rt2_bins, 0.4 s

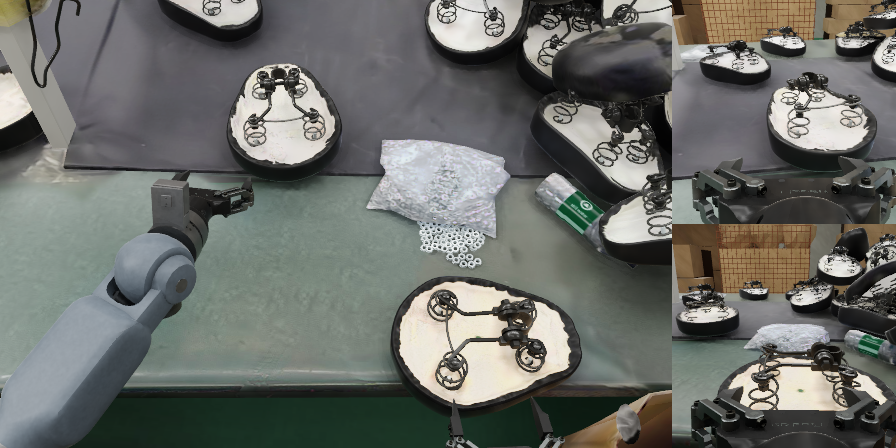R 418 -207 128, 95 14 -28, 14 -99 -1, 103. L 750 239 138, 89 -2 -45, -2 -100 0, 103. Camera 137 -25 944, 55 6 -83, 11 -99 0

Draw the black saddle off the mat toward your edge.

0 128 128 128 128 128 128 0 158 122 126 127 127 132 0
